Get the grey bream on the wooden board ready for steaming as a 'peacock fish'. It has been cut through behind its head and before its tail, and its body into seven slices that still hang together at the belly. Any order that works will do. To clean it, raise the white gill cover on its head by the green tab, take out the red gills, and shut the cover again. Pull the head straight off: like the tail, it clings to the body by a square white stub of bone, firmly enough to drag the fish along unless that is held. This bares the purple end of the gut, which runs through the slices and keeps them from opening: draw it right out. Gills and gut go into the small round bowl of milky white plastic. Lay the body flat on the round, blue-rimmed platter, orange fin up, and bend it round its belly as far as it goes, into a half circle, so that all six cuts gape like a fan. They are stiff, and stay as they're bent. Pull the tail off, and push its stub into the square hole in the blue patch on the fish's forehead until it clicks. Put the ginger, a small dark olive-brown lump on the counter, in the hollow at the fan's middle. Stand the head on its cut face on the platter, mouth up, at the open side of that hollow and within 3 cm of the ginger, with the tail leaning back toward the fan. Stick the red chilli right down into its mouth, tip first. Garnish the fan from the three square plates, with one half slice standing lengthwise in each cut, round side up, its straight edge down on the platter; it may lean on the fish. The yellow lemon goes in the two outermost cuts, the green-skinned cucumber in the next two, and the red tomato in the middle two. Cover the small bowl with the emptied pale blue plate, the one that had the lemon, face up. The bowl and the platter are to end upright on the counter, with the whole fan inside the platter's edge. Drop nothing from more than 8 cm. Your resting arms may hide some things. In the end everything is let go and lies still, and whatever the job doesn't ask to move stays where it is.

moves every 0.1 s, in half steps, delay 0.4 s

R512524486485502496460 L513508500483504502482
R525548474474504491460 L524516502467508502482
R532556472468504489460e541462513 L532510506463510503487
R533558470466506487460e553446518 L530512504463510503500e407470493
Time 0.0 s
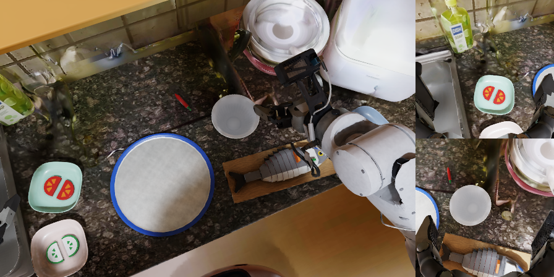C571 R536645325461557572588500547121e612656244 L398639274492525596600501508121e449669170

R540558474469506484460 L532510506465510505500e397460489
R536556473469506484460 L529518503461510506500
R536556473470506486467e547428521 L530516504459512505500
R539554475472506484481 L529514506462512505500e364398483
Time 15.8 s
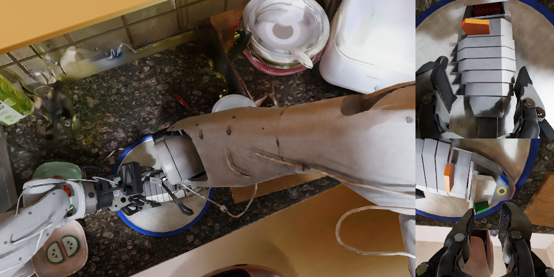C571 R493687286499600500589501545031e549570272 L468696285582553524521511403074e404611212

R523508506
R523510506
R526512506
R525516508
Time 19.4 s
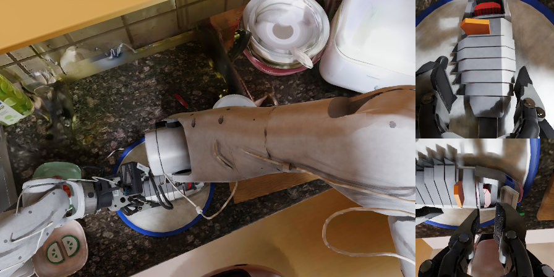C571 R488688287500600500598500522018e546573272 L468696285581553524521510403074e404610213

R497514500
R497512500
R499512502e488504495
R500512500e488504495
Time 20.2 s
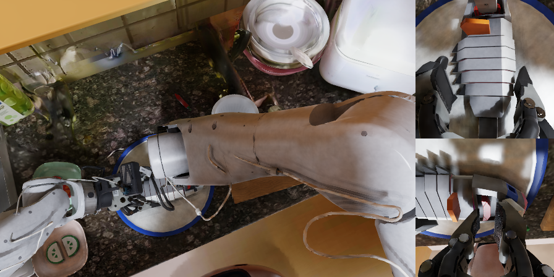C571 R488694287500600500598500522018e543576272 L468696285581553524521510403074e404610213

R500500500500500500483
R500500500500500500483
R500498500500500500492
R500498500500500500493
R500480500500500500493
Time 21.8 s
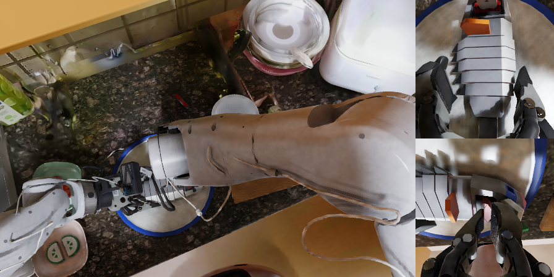C571 R489693287500600500598500522008e542575271 L468696285581553524521510403074e404610213

R513480519503498500493
R526494535504498501493
R534498547504498501493
R543500554504498501493
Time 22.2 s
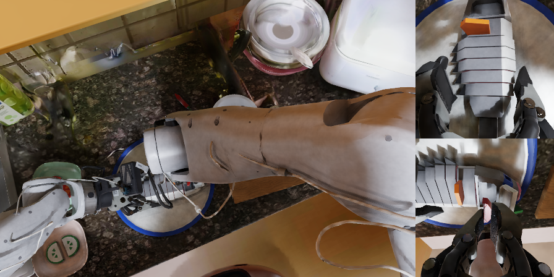C571 R488685288500600500598500522008e544570270 L468696285581553524521510403074e404610213

R543500557506496502493
R545500558506498502493
R546500557504498501493
R545500558504498501493
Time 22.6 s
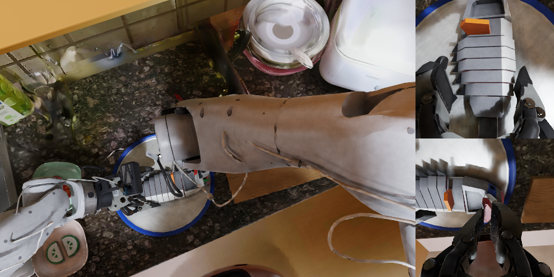C571 R493684295499600503597500524008e548568271 L468696285581553524521510403074e404610213

R542500561506498502493
R542500559506498502493
R542500556506498499493e536512517
R537500552506498499493e534512515
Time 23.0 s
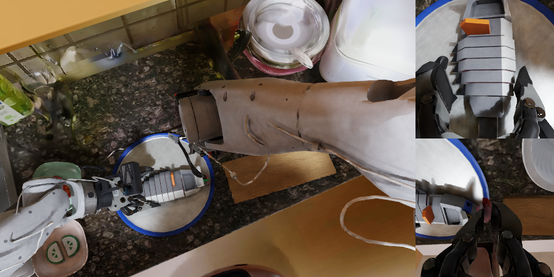C571 R502684306498600506596501527008e553568273 L468696285581553524521510403074e404610213

R531502544505498504493
R521502525
R520502522504500501493
R518502525504498501493
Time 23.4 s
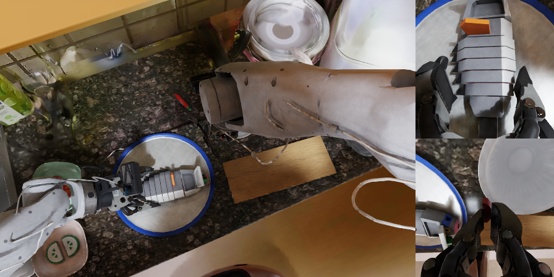C571 R510684317497599511595500530008e559569275 L468696285581553524521510403074e404610213

R516502518
R512500517503498500493
R513502516503496500493
R513502513
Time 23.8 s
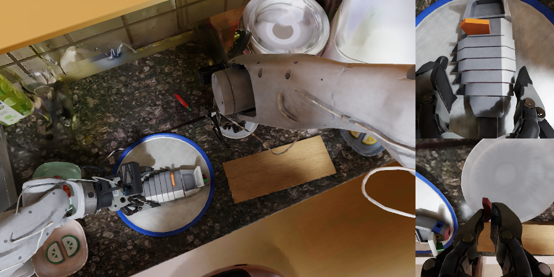C571 R513684322495599513595501531008e562569276 L468696285581553524521510403074e404610213

R508502512503500500493
R508500512504498501493
R510500513
R509502511504498501493
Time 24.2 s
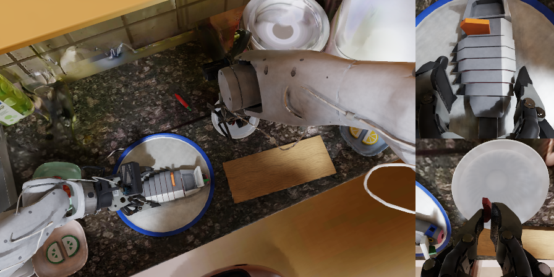C571 R516684326495599515594500533008e563570277 L468696285581553524521510403074e404610213

R508500512
R511500509503498500493
R508500506
R505500504
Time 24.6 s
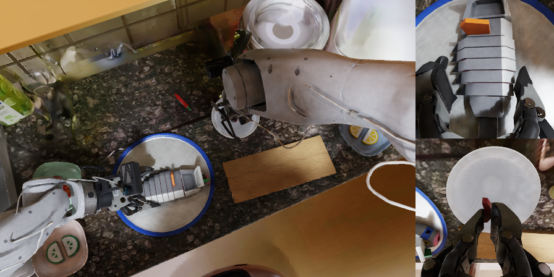C571 R517684328494598517594500534008e564570277 L468696285581553524521510403074e404610213

hold
hold
hold
hold
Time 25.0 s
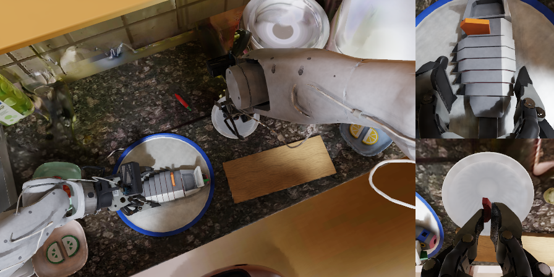C571 R519684330493598519594500535008e565570277 L468696285581553524521510403074e404610213

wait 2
R498516499
R498534499
R500530497
R500524497
R497524500
R498520499
R498518499
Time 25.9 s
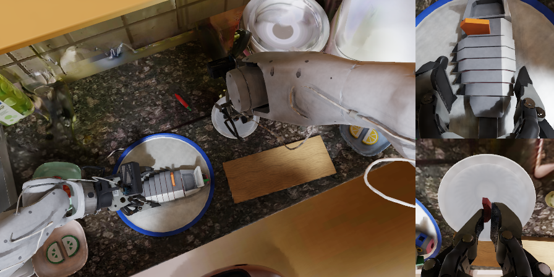C571 R519687330493598519594500535008e565571278 L468696285581553524521510403074e404610213

R497516500
R498514499
R498512499
R500514500
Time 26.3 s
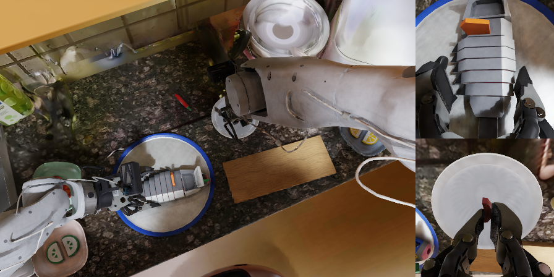C571 R519691330493598519594500535008e564574279 L468696285581553524521510403074e404610213

R498514499e506514508
R498514499e506514508
R498514499
R500514500
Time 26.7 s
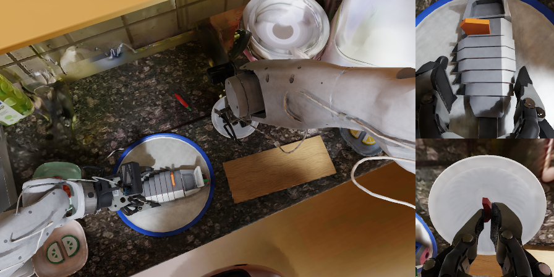C571 R519693330493598519594500535008e564576280 L468696285581553524521510403074e404610213

R500508500
hold
hold
hold
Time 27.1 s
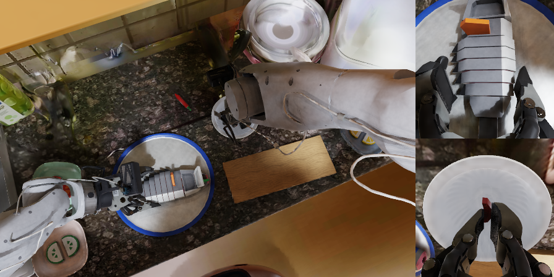C571 R519696330493598519594500535008e564578280 L468696285581553524521510403074e404610213

R498502499500500500523
R498500499500500500523
R498488499500500500519
R500478497
R501454496
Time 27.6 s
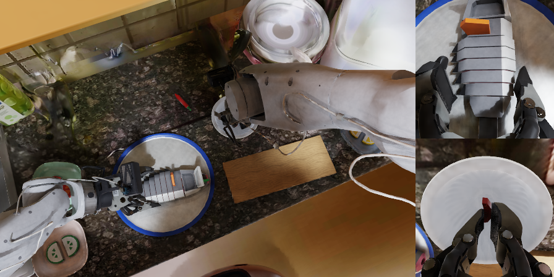C571 R519696330493598519594499535009e564578281 L468696285581553524521510403074e404610213

R501436493
R496438492
R493450486e522470490
R489470470496496499500e514482493
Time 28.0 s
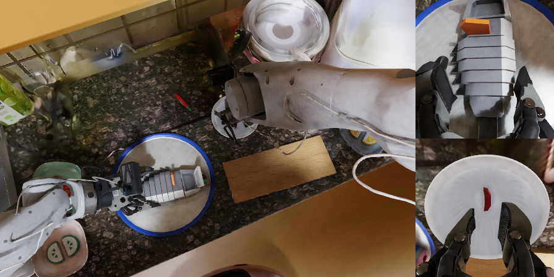C571 R519694329494598519594499535030e565576280 L468696285581553524521510403074e404610213

R481480461491494498500
R475490448491494495500
R469494437491492495500
R467498431488492495500
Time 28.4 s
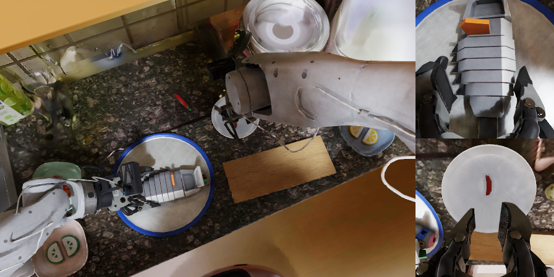C571 R519684328494598520594499535030e568570277 L468696285581553524521510403074e404610213

R468498432488492495500
R468498432491492495500e488500498
R467498431490492494500e487504500
R465500429487492497500
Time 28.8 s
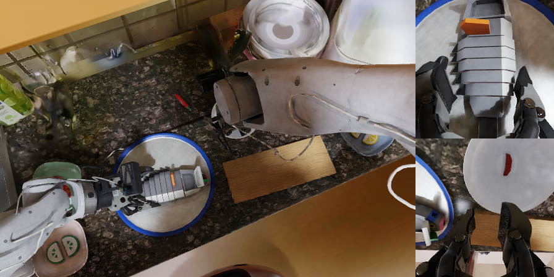C571 R514682317496599512592499539030e566567276 L468696285581553524521510403074e404610213

R470502433490492497500
R480506446493494496500
R485508462493496496500
R494522479
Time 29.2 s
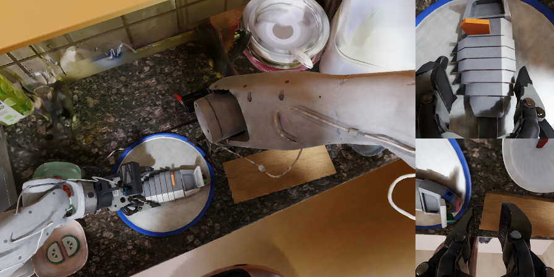C571 R508681304498600505590499544030e563567275 L468696285581553524521510403074e404610213

R496532492
R498538496
R497538497
R490520494e497522510
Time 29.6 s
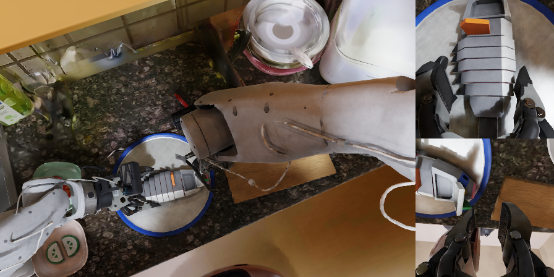C571 R504682295500600500588500547030e560568275 L468696285581553524521510403074e404610213

R482502493e496514505
R471490491
R468488494
R477492494
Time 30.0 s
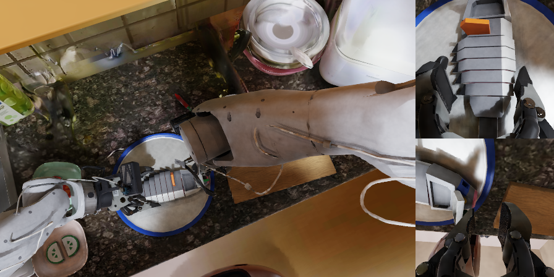C571 R503689294501600500588499547030e557572276 L468696285581553524521510403074e404610213

R480498493
R481500492
R484500492
R487502494
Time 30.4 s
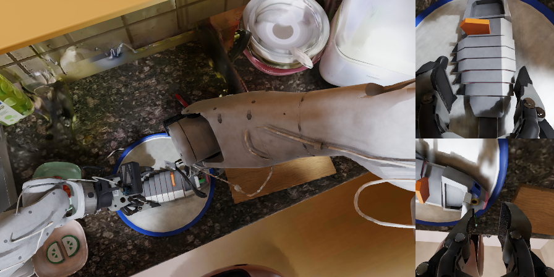C571 R498687294500600500588500547030e556573276 L468696285581553524521510403074e404610213

R488504495
R487506494
R488508493
R488508493
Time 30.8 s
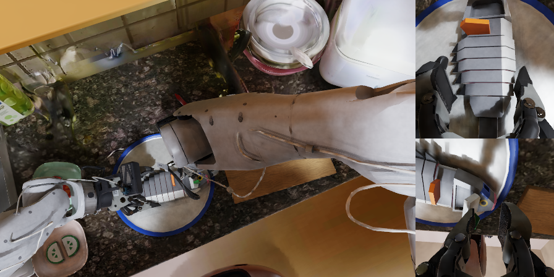C571 R495687293500600500588500547030e553574276 L468696285581553524521510403074e404610213

R488508495
R493504496
R497502497
hold
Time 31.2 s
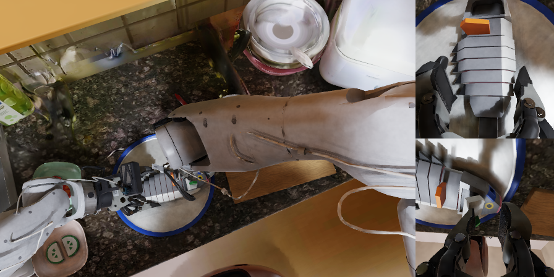C571 R493688292500600500588500547030e551575276 L468696285581553524521510403074e404610213

hold
R495504496
R494510495
R494508495
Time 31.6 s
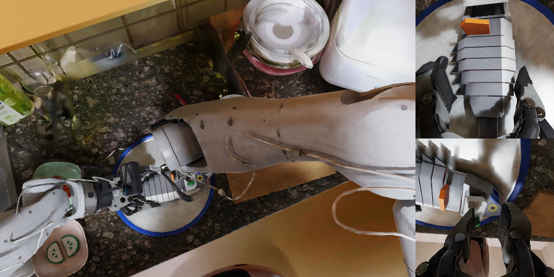C571 R492689292500600500588500547030e550576276 L468696285581553524521510403074e404610213

R495508496
R496510499
R498512499
R498512499
R500500500
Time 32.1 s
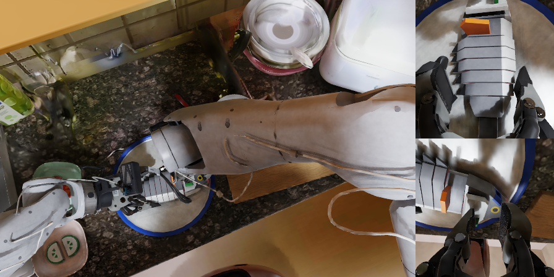C571 R491690291500600500588500547030e550577276 L468696285581553524521510403074e404610213

hold
hold
hold
R519484503500500500540 L500500500500500500523
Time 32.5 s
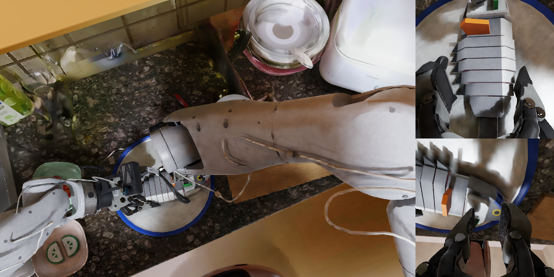C571 R491691291500600499588500547030e549578276 L468696285581553524521510403074e404610213

R536470507500500500540 L500498500500500500523
R542464512500500500540 L500488500500500500520
R539466512500500500527 L499474502501500498505
R530476507500498503515 L492448504
R522484505502496504506 L487430503
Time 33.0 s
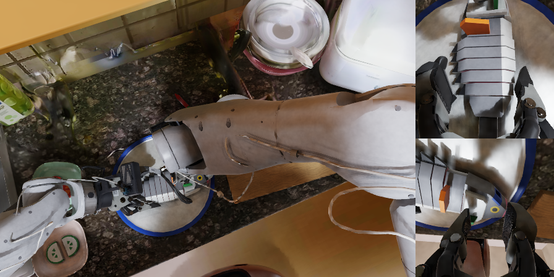C571 R493690291500600499588500547051e551576276 L468696285581553523521510403084e404610213

R512492502501486511500 L492436506503502503500
R503496500500476521500 L498454509506504505500
R504500498501474524500 L504472508513514513500
R507502498501474524500 L504484508518522523500
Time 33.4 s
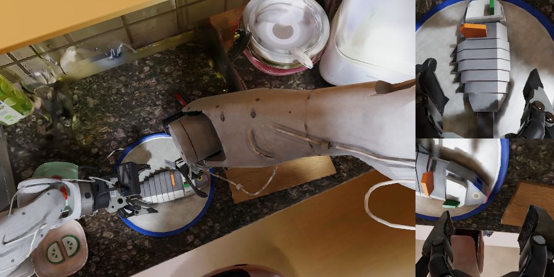C571 R499684293499600499588501548087e558571276 L467691284581554523521509403096e403607211

R505504497499474523500e557512513 L509486511518524525500
R504504498499476523500e555518512 L511488509518524525500
R499504494499476526500 L509488511518524525500
R502506494501476524500 L509488511518524525500
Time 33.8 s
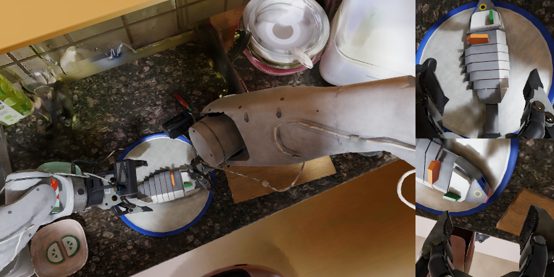C571 R499684293484599499577513562087e566570277 L466685284578559520513516402096e401601210

R505508494505476522500 L511488509518526525500
R504508495509478523500 L511490509515528526500
R504506493508478525500 L512490510512530523500
R505506494508478525500 L511490509510532522500
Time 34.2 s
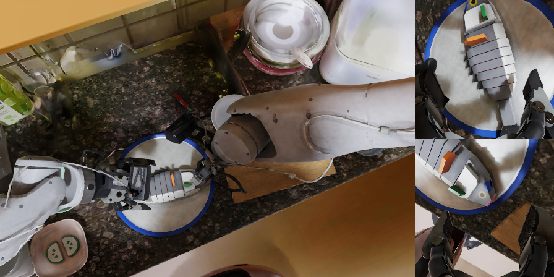C571 R498684293470595496562523575087e575572279 L467685285570570515495526404096e403597213

R505508497509480523500e545528506 L508490509508532522500
R504508495509478523500e543532505 L508490509508532522500
R501506493509478526500 L511490512510532522500
R502506494509480526500 L509492511509532523500
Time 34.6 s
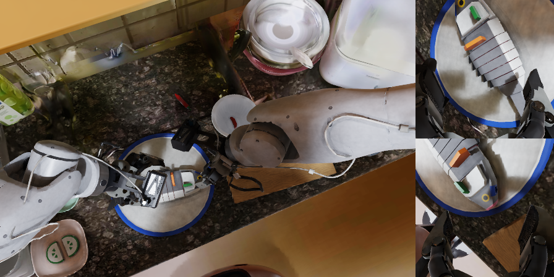C571 R498685293452587495541528587087e583575280 L469684286557582509467533412096e408591218

R504510493508480525500 L511492509508532522500e547462531
R504510495508478525500 L511490509508532522500e549462528
R504508501512482526500 L505490509508534522500
R503508503515484526500 L508490509505534519500
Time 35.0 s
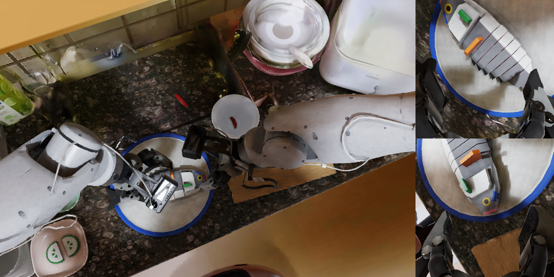C571 R497686292438578492520525595088e590580281 L470684287544590502442530424096e415586224

R503508497515484526500 L509492511500534518500
R504510498516486524500 L511492509500534518500
R504510498516486524500 L509492511500536518500
R503510500517486527500e521548500 L508492509499536517500
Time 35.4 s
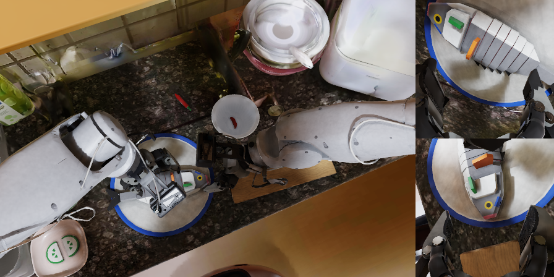C571 R497686291425565488500519598088e595586281 L471683288529596497422522441096e424580230

R502510501517488527500e520550498 L509492511497536519500
R502508501517490527500 L508492509496534517500
R502506501511496515500 L508494506497520510500
R503506503 L503496505500506503500
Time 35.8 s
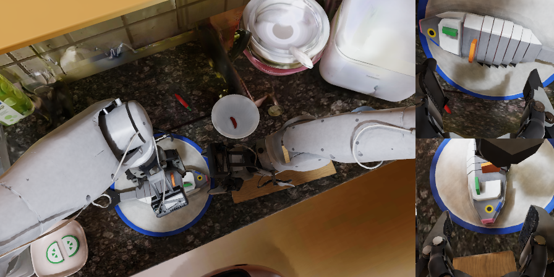C571 R497687290416552485486504599088e597593282 L473683289515598490408510463096e435578235

L502496504
L502496501
L502496501
L502496501
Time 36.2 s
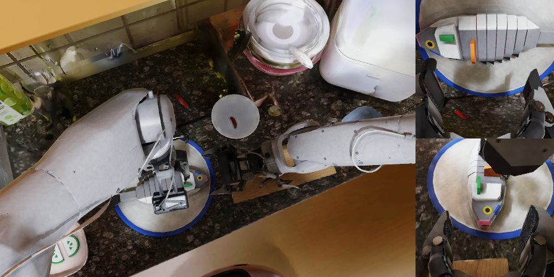C571 R497688291410541485480493598088e600600282 L474682290503599486402500481096e445577238

L502494501
L502494501
L502496501
L503496500
L503496500
L503496503
L503496503
L503496503
L503496500
L503496500
L503496500
L503496500
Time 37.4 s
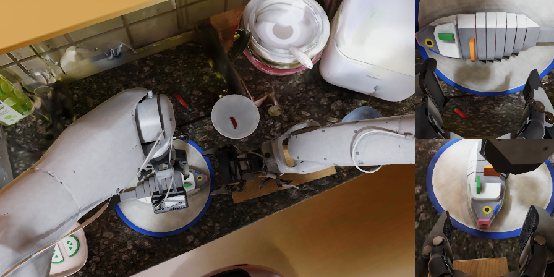C571 R497688291410541485480492598088e600600282 L473682290503599487402500481096e445577238

L503496500
L504498501
L503498503
L503498503
L504498501
L503498500
L503498500
R487512497 L508512499498500499460
R473524495 L514524499498500499460
R480520496 L513520497498500499460
R481514497 L510516498500500500460
R479514500 L510516501500500500461
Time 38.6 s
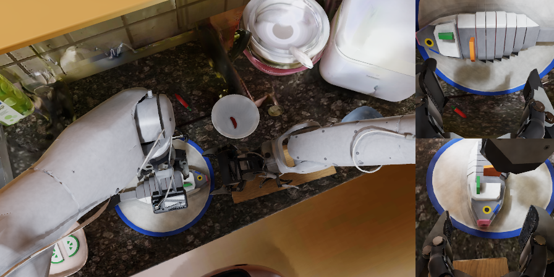C571 R497688291410541485481492598088e599600282 L473682290503599487402500481090e445577238

R484512497 L510514498498500499475
R488512498 L507512498498500499491
R487510500 L506514499
R489506501 L507512498
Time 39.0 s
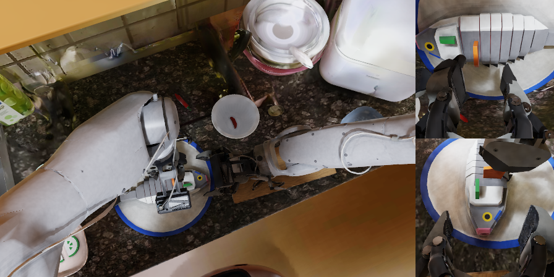C571 R493692290410541485480492598088e596603283 L475686290503599487402500481032e446579239

R490506499 L508516496
R490508502 L508518494
R490508499 L505510497
R490508499 L506510499
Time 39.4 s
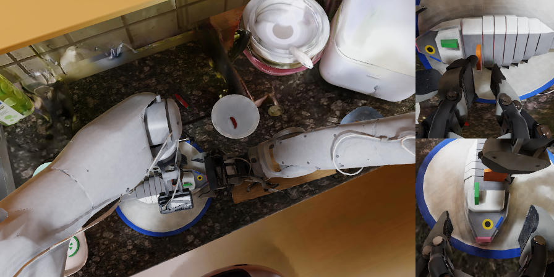C571 R490693289410541485480492598088e593605284 L476687290503599486402500481014e446581240

R490510499 L506510499
R492508501 L506510499
R493504502 L504506498
R496502502 L503502500
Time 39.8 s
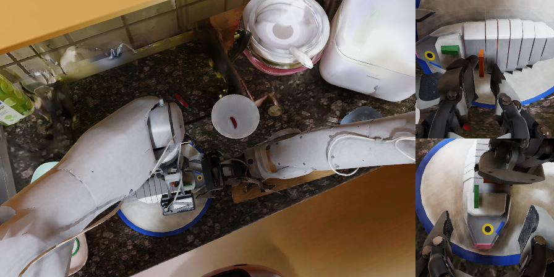C571 R488695289410541485480492598088e592606284 L477690290503599486402500481014e447583240

hold
hold
hold
hold
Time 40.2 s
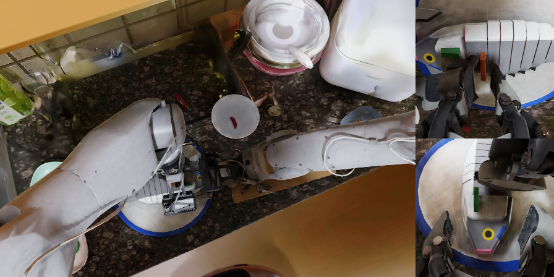C571 R487696289410541485480493598088e590607284 L477692290503599486402500481014e447584241

R500500503500498500460 L501500498500498500486
R500500503500498500460 L501500498500498500486
R500500500500500500460 L503500500501500498494
R500500503500502500460
R500500503500500500460
R500500503500500500460
